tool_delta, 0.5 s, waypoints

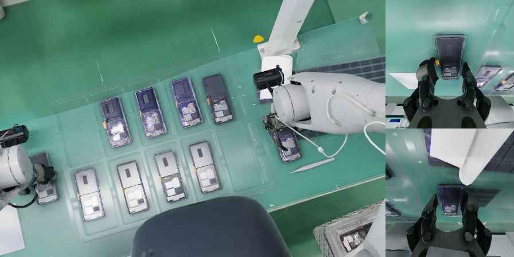R 223 1187 232, 1 100 0, 96 0 29, 58. L -374 1186 95, 0 100 1, 96 0 29, 59. Camera 1202, 0 98 18, 100 0 0

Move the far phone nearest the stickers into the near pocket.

R517479451500500500501 L489516454500499500499
